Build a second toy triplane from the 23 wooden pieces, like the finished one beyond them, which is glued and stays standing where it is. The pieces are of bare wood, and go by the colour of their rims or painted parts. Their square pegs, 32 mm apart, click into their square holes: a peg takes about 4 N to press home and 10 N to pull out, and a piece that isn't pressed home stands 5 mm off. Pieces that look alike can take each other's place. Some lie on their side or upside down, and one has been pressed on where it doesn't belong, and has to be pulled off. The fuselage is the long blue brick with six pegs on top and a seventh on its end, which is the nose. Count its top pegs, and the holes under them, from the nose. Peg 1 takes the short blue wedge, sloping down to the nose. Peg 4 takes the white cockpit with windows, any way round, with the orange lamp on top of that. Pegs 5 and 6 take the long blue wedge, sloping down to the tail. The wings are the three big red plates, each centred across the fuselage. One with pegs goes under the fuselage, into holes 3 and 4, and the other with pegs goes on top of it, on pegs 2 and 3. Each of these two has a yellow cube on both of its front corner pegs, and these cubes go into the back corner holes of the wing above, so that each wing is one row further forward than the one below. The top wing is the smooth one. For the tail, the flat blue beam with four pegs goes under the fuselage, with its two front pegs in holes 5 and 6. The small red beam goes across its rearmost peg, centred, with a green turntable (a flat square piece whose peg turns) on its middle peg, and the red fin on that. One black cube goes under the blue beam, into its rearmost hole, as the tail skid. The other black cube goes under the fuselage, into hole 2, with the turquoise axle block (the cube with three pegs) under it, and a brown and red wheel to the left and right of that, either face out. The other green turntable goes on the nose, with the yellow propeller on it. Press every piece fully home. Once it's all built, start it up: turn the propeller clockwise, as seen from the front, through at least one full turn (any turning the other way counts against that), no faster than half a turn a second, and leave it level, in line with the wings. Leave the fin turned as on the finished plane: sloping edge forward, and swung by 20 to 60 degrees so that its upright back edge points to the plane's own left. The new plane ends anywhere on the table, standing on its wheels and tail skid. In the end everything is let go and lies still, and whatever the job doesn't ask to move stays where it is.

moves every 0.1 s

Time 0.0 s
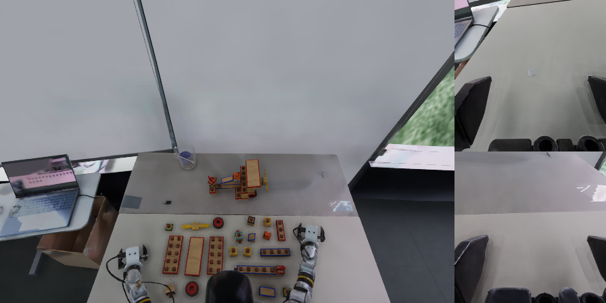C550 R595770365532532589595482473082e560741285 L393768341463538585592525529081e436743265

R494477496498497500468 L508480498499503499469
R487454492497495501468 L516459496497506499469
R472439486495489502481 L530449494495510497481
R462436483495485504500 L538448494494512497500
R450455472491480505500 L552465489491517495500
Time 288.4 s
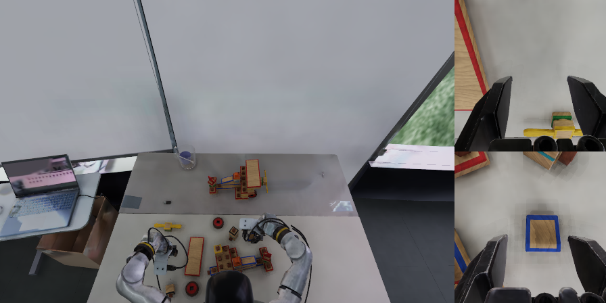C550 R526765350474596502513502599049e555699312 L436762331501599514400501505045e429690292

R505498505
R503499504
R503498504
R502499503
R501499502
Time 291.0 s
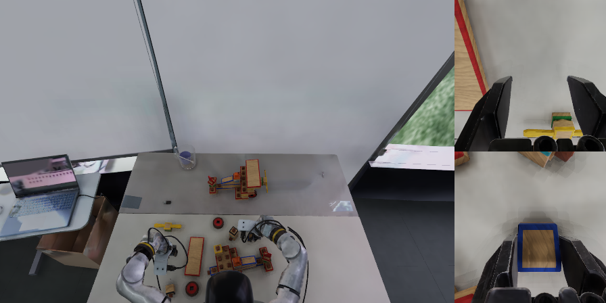C550 R525771351475597504514499599031e552703313 L436762331501599514400501505045e429690292

R500502499500500500470
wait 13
R498485498
R496469497
R488449491500498501490
R480438486500496502490
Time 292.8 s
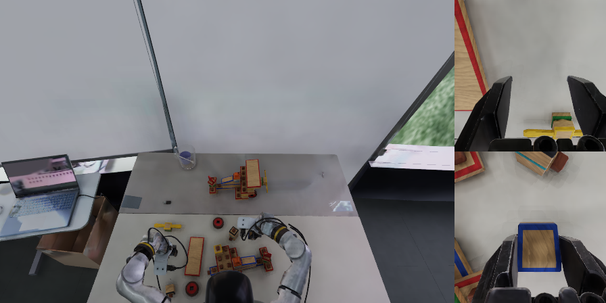C550 R523760350476597506513497599031e554696312 L436762331501599514400501505045e429690292

R471436478499494502490
R467440474499493501490
R457455465498490501490
R451468460499489501490
R445483455499487501490
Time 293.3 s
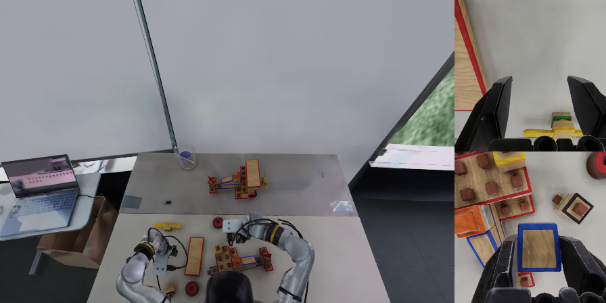C550 R507740337475597502500498600031e550683309 L436762331501599514400501505045e429690292

R443491455499487501490
R444504456499488501490
R447512459500489501490
R456525466500491501490
R464536471500492501490
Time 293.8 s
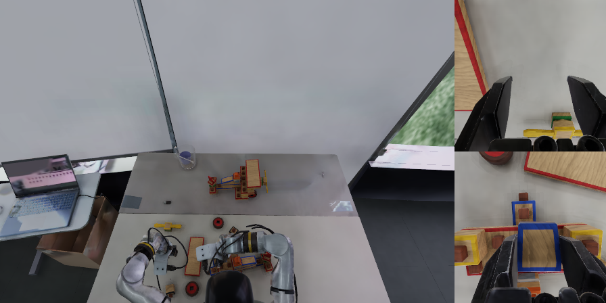C550 R487745319476597497482499598031e536684313 L436762331501599514400501505045e429690292

R481533486500496502490
R493525496
R500513503
R499504503
R498499502
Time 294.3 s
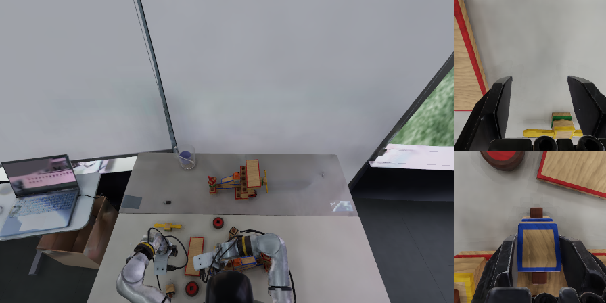C550 R484756314475597495479500598031e532691315 L436762331501599514400501505045e429690292

R498498501
R498498501
R498498501
R498498501
R498498500
R499498500
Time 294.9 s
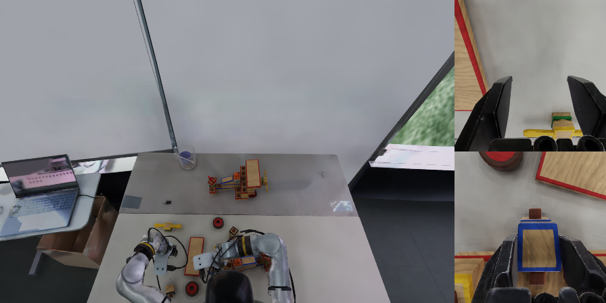C550 R483756315475597495479499598031e532691315 L436762331501599514400501505045e429690292

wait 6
R501501500
R501501500500499499490
hold
hold
R501502501
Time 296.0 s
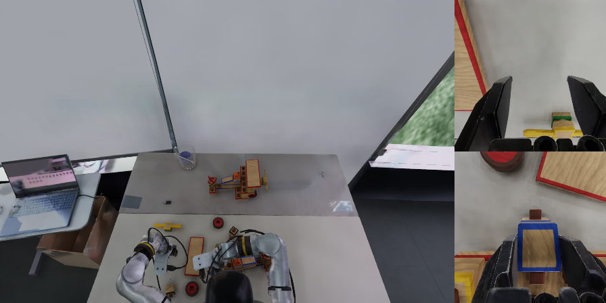C550 R483755315475597495478499597031e532691315 L436762331501599514400501505045e429690292

R501503501
R501504500
R500504500
R500503499
R501503499
